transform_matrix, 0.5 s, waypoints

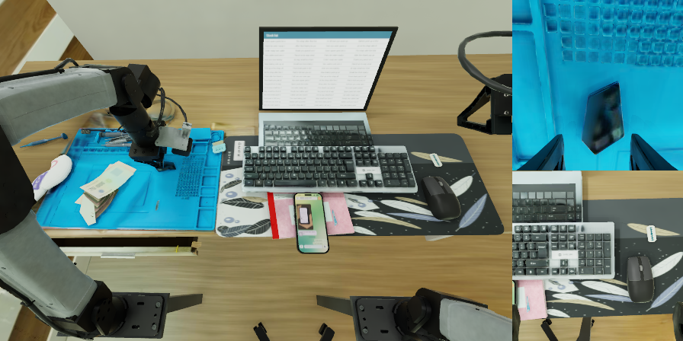R 273 -343 304, 44 -1 -90, 0 -100 1, 98. L 356 262 40, -3 1 -100, -100 -3 3, 44. Camera 55 0 564, 45 2 -89, 1 -100 -1
right matrix: 0.897 0.003 0.443 0.273 0.007 -1.000 -0.008 -0.343 0.443 0.011 -0.897 0.304; gripper: 0.098
left matrix: 0.034 -0.999 -0.031 0.356 -0.999 -0.035 0.009 0.262 -0.010 0.030 -0.999 0.040; gripper: 0.044

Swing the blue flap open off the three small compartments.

right matrix: 0.897 0.003 0.443 0.273 0.007 -1.000 -0.008 -0.343 0.443 0.010 -0.897 0.304
left matrix: 0.052 -0.986 -0.159 0.396 -0.999 -0.053 0.001 0.259 -0.009 0.159 -0.987 0.063; gripper: 0.043
